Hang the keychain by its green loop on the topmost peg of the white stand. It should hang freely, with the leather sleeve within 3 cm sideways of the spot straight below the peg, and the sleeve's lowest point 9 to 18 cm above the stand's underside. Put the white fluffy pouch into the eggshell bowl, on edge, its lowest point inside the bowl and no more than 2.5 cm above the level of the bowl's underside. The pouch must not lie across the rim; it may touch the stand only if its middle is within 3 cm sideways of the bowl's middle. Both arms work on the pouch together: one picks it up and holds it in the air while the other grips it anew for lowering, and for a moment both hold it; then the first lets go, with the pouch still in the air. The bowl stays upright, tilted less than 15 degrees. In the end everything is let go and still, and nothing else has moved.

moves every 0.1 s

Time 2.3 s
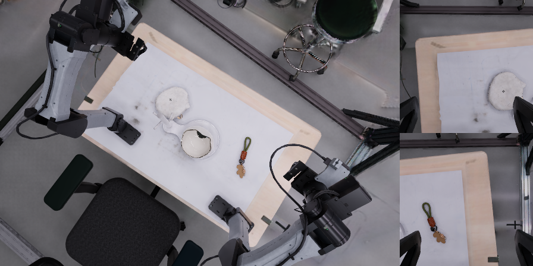C584 R584678238525589538580503441098 L445678344530588537579499439098

R493512505497498502460
R486525509494495504460
R481533512492494505470
R479535511491495504491
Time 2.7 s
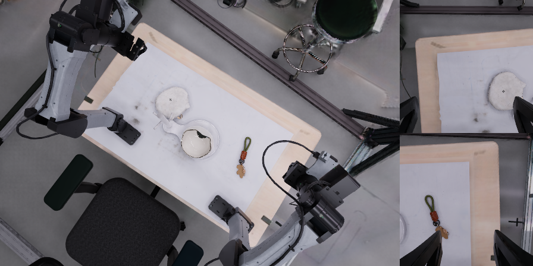C584 R579686241518592534584503446053 L445678344530588537579499439098

R480534510492496503495
R481532508492496503500
R482532507492497502500
R481532508492496502500
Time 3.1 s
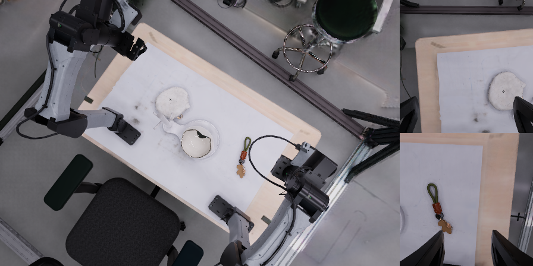C584 R572696244512595527588503452050 L445678344530588537579499439098

R481532508492496502500
R481534508492497503500
R481536508491497503500
R481536508491497503500
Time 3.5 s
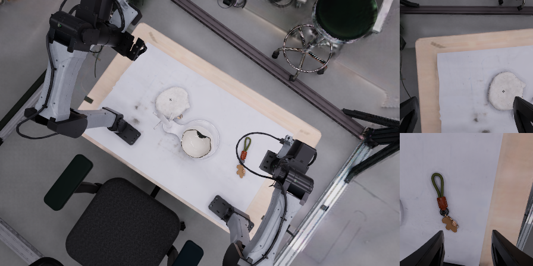C584 R564708248507598519591502459050 L445678344530588537579499439098

R480537508491497503500
R480537507491497503500
R480536506492497502500
R479536506491496502500
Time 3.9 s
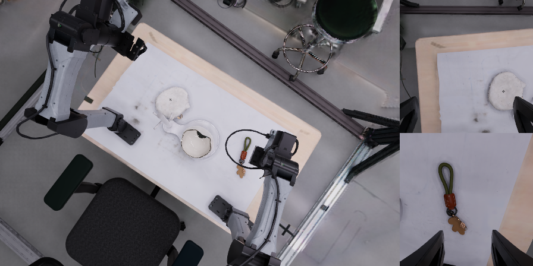C584 R557719250502599511593502464050 L445678344530588537579499439098

R479536505492496502500
R481534504492497502500
R487525501494499501500
R491521499495500501500
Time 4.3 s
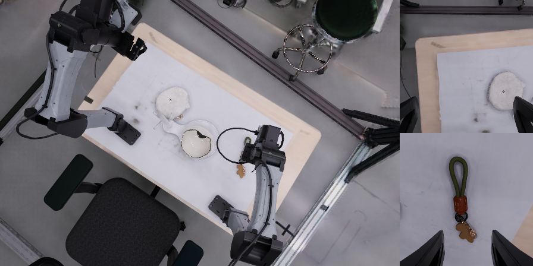C584 R551729253500600506595502469050 L445678344530588537579499439098

R493519498496500501500
R493521496495499501500
R493520496495499501500
R493516496495499501500
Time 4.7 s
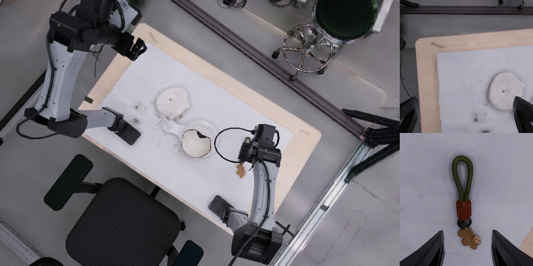C584 R550734254499600504595502470050 L445678344530588537579499439098

R494514496496500500500
R494513495496500500500
R495513493496500501500
R495513493495500501500
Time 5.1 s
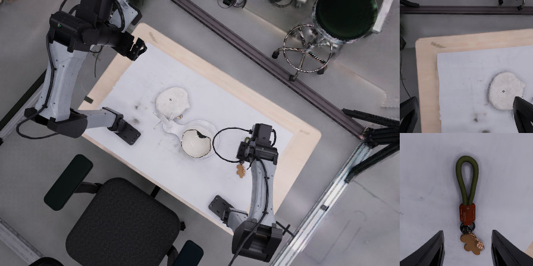C584 R548737254499600504596502471050 L445678344530588537579499439098

R496511493495500501500
R496509493495500501500
R497506493496500500500
R497505492496500500500
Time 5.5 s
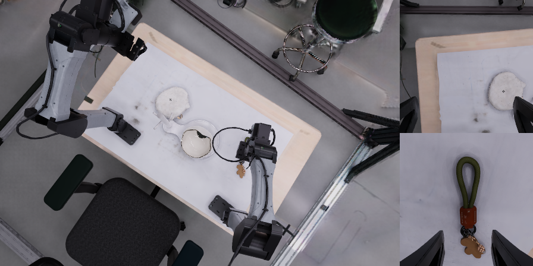C584 R548738255499600503596502471050 L445678344530588537579499439098

R497505492496500501500
R497504491495500501500
R498503492496500500500
R498502493496500500500
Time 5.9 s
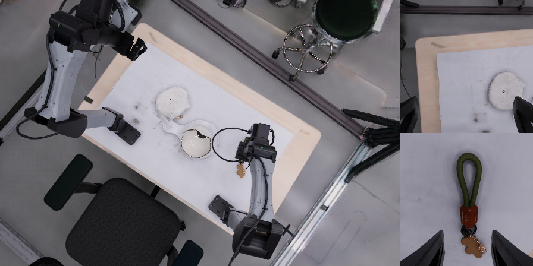C584 R547739254499600501596502471050 L445678344530588537579499439098

R499501494
R500501496
R500500498
hold
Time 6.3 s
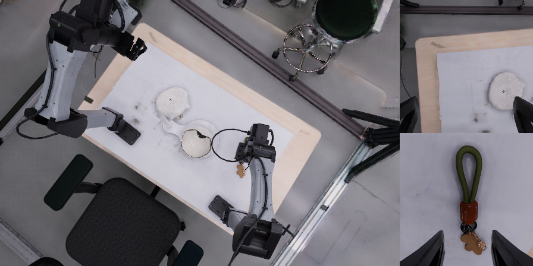C584 R547739252499600499596501471050 L445678344530588537579499439098

hold
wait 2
R500503501
R500506501
R501509502
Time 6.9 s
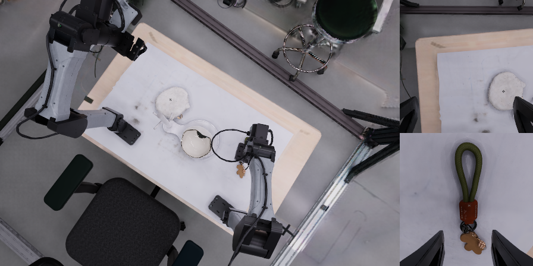C584 R547740252499600498596500471050 L445678344530588537579499439098

R501509503
R501509505
R502509505503501500500
R501509506
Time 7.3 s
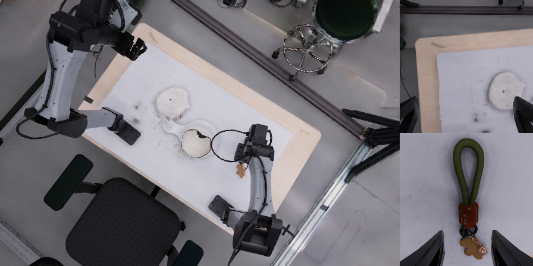C584 R547743251499600497596500471050 L445678344530588537579499439098

R502509506
R502509506
R502509506
R501510505
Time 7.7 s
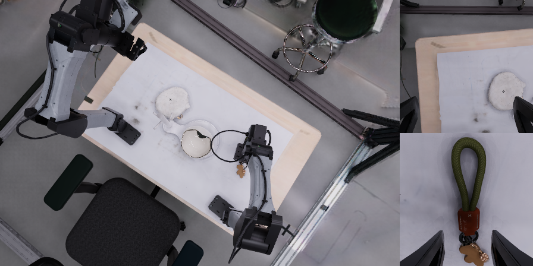C584 R547746252499600497596500471050 L445678344530588537579499439098

R502509506
R502509506
R502509506
R501509505
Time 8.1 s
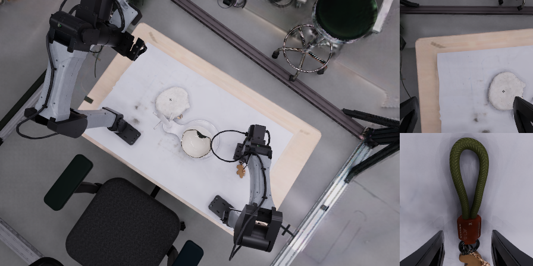C584 R547749252499600497596500471050 L445678344530588537579499439098

R501509505
R501508505
R502508505
R501507505
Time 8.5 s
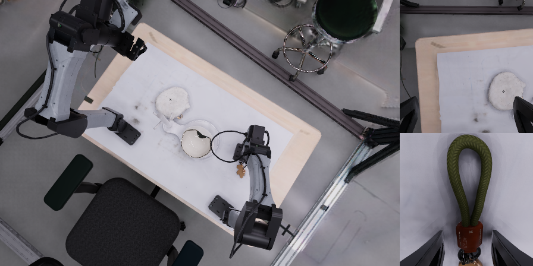C584 R547751252499600498596500471050 L445678344530588537579499439098

R501507505
R501507505
R500500500500500500500
R500500500
R500499501
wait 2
R500498501
R500498501
R500498501
R500498501
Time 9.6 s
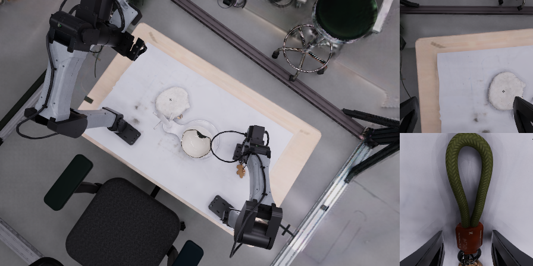C584 R547752251499600497596500471050 L445678344530588537579499439098

R501498502
R501498503
R501498503
R501499503
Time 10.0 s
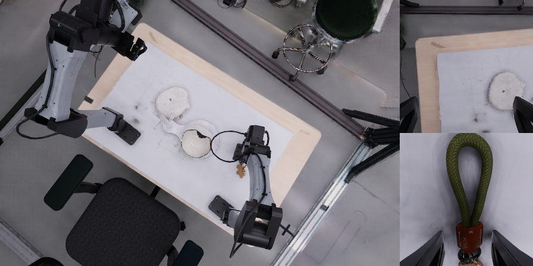C584 R547751252499600497596500471050 L445678344530588537579499439098

R500499502
hold
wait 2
R500500501501500500464
R500500501501500500464
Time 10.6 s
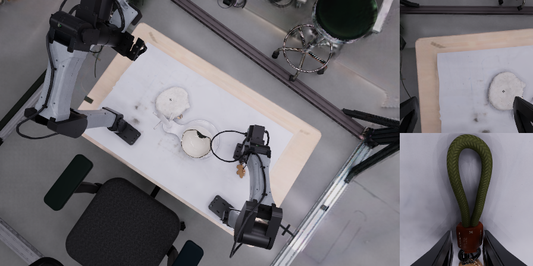C584 R547751252499600497596500471028 L445678344530588537579499439098

R500500501501500500481
R500500501501500500493
R500500501501500500493
R500500500501500500493
